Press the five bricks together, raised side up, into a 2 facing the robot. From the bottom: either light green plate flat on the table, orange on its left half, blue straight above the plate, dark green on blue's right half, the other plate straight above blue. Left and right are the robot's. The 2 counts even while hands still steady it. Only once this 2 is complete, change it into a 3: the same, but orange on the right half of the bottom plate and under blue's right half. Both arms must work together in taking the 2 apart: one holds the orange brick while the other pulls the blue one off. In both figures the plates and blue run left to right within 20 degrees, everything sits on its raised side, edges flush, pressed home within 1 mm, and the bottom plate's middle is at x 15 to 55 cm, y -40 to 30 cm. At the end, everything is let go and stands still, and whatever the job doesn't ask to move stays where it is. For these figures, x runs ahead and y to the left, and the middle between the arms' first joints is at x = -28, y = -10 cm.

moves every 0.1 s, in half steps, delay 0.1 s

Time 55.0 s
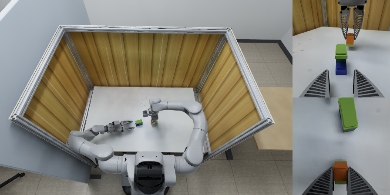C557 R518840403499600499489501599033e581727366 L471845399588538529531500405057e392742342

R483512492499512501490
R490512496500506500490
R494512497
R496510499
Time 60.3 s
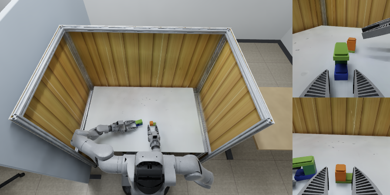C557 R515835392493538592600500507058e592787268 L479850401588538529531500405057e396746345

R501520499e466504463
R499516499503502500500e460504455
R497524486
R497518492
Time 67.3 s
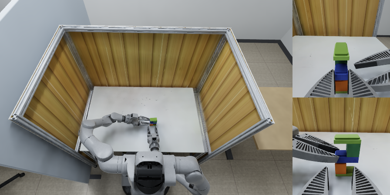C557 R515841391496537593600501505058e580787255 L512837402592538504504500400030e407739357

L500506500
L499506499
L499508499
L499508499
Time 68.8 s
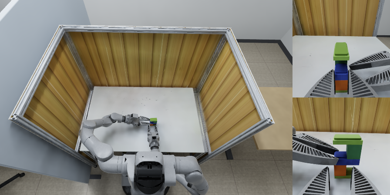C557 R515844395496536593600500505052e576788256 L512838402593538504505500400030e407740357

R498512514
R499504513
R500502511e483500495
R500502511e480500492
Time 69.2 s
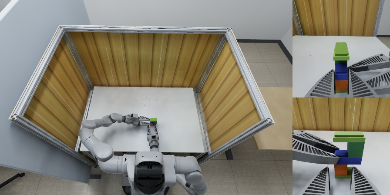C557 R515845398496536593600500505052e573789256 L512838402593538504505500400030e407740357

R497508506
R499506507
R499502510
R499500513
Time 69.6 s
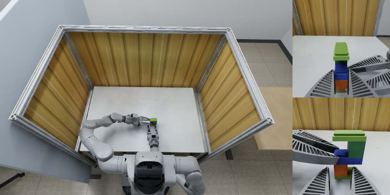C557 R515847399496537593600500505052e571789256 L512838402593538504505500400030e407740357

R499500510
R500498506
Re494498495
hold
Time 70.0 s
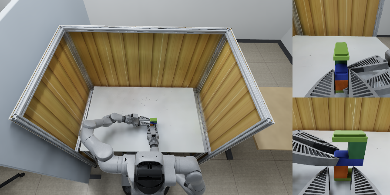C557 R515847400496536593600500505052e570790256 L512838402593538504505500400030e407740357

hold
hold
hold
R500500500500498500460
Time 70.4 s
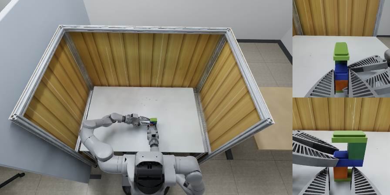C557 R515847400496536593600500504052e570790256 L512838402593538504505500400030e407740357

R500500500500498500460
R500500500500500500468
R500500500500500500470
R500500500500500500470
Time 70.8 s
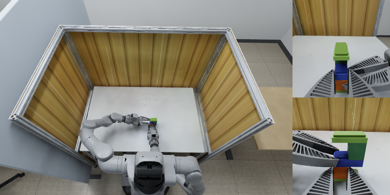C557 R515847400495536593600500505031e570790256 L512838402593538504505500400030e407740357

R500500500500500500470
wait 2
L499500499
L499496499
L499494499
L500492500
L500488500
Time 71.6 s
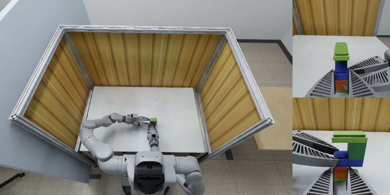C557 R515847400495536593600500505031e570790256 L512838402592538504505499400030e407739357

L501484499
L493474499
L483470501
L456478503501494499490
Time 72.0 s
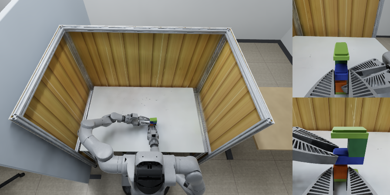C557 R514847400495536593600500505031e570790256 L511835402592538504505499400030e405738356

Re490498493 L434490501501490499490
Re490498493 L439494501501492499490
R497502497 L441494502501492499490
L439496498500492500490e462498465
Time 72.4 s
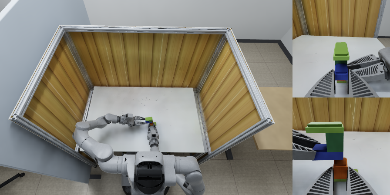C557 R515846400496536593600500505031e569790255 L499833402592537510510500401030e398735351

L443498496500492500490e463500463
L452502496500494500490
L462502494500496500490
L470496500
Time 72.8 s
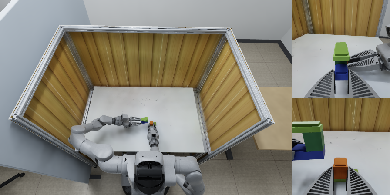C557 R515847400495536593600500505031e569790255 L490833401592538513515499401030e393735346

L475496501501496499490
L479496502
L483496501
L487496502500498500490
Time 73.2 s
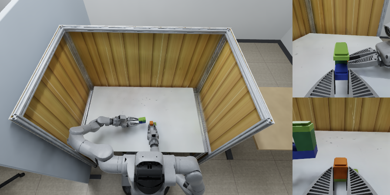C557 R515847400495536593600500505031e569790255 L486833401592537515516500401030e391735345

L487496502
L487496502500496500490
L489494503
L492494503
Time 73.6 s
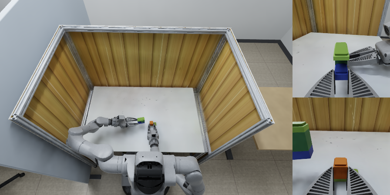C557 R515847400495536593600500505031e569790255 L483833401591538516518499402030e390735344

L494496503
L497496503
L499496504
L500496503
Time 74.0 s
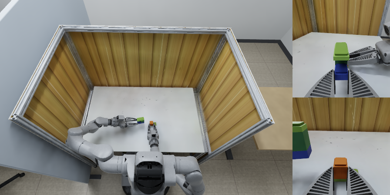C557 R515847400495536593600500505031e569790255 L483833401591538516518499402030e390734343

L500496503
L500496503
L500496503
L500496503
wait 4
R500500500500500500528
R500500500500500500528
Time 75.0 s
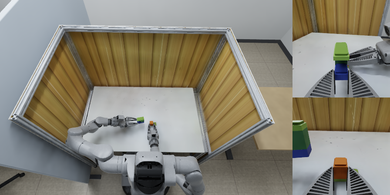C557 R515847400495536593600500505032e569790255 L483833401591538516518499402030e390734343

R500500500500500500526
R500500500500500500505
hold
hold
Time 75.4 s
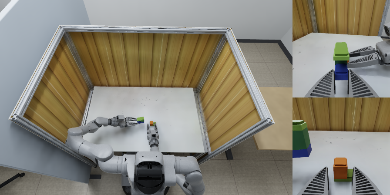C557 R515847400495536593600500505058e569789255 L483833401591538516518499402030e390734343

hold
R501480484
R500458470
R501444476496494502500
R499440486492488500500
R500456497484480499500
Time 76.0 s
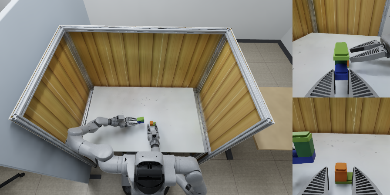C557 R515836396492539592600500509058e573787253 L483833401591538516518499402030e390734343

R494478500479472497500e540500521
R494488503479468494500e538506538
R493490502479468494500
R494492503479466494500
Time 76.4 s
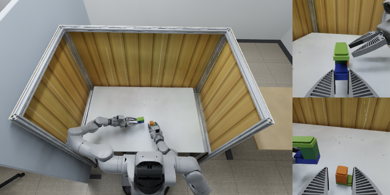C557 R515834396476553581596500528058e581788259 L483833401591538516518499402030e390734343

R495492506478466491500
R496492510481468488500
R496490513483468489500
R498490511484468488500
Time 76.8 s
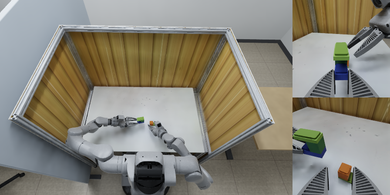C557 R514834396462567564587501550058e586791278 L483833401591538516518499402030e390734343

R502492513484470485500
R502492515484470485500e546470644
R502490518484468485500e574440653
R521490530489470479500
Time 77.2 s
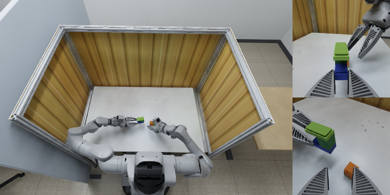C557 R511835394455578543572504569058e593786303 L483833401591538516518499402030e390734343

R523486535491472478500
R514484529489470479500e543404630
R517480538492472479500
R513474539495472482500
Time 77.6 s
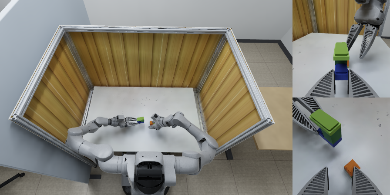C557 R513837395460588524556503583058e601771328 L483833401591538516518499402030e390734343

R510476536496470480500
R507476534495470479500
R501476531496470480500
R498474534499470480500
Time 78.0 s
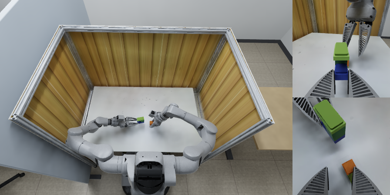C557 R515837396468594511539502592058e600756344 L483833401591538516518499402030e390734343

R493478529499470480500e463404575
R491480524499468480500e456402571
R491474533502468480500
R491480527502468477500
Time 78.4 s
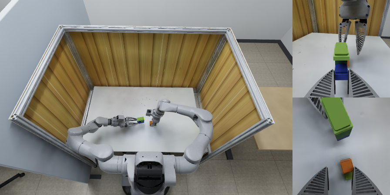C557 R516837398482598502518502598058e593740357 L483833401591538516518499402030e390734343

R491490519502468477500
R488494516502476486500
R489500512503484491500e468460520
R496506507501490493500e474468514
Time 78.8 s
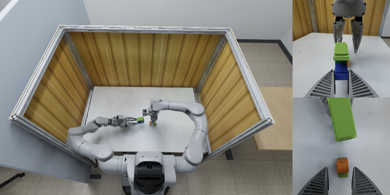C557 R516837400496600499499501600058e582730365 L483833401591538516518499402030e390734343

R493502510503490494500
R496500504500494497500
hold
hold
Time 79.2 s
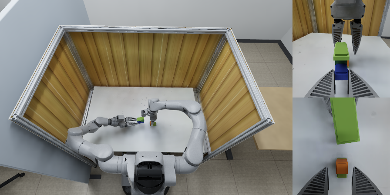C557 R515837401499600500495500600058e579727366 L483833401591538516518499402030e390734343

hold
hold
R500514503
R500526503
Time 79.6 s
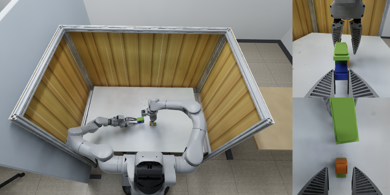C557 R515837402499600500495500600058e579727366 L483833401591538516518499402030e390734343

R500524500
R499522499
R499522499
R500520497
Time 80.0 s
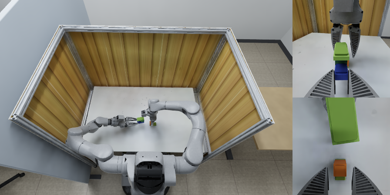C557 R515842402499600500495500600058e578729366 L483833401591538516518499402030e390734343

R500514497e496492502
R500512500e496490502
R496506504
R497510500
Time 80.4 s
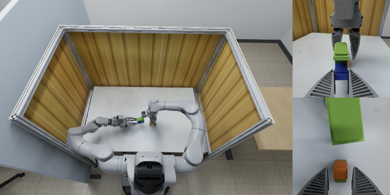C557 R515844402499600500495500600058e578729366 L483833401591538516518499402030e390734343

R500510497
R500510497
R500510497
R500508497
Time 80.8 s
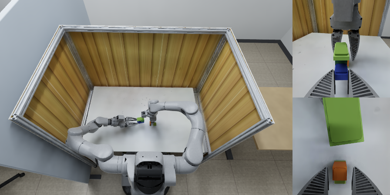C557 R515845402499600500495500600058e577729366 L483833401591538516518499402030e390734343

R500504497e499494501
Re499492501
hold
hold
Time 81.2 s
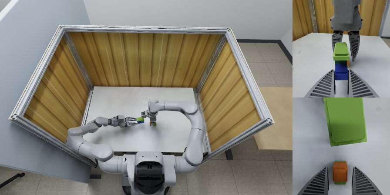C557 R515846402499600500495500600058e577729366 L483833401591538516518499402030e390734343

hold
R500502500500500500460
R500502500500500500460
R500500500500500500462
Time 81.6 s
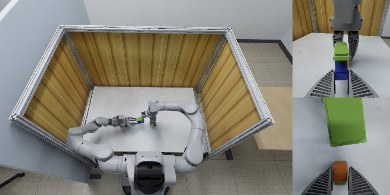C557 R515846402499600500495500600033e577729366 L483833401591538516518499402030e390734343

R500500500500500500468
R500500500500500500468
R501500499500500500468
R500492500501494499490
R500482500500488500490
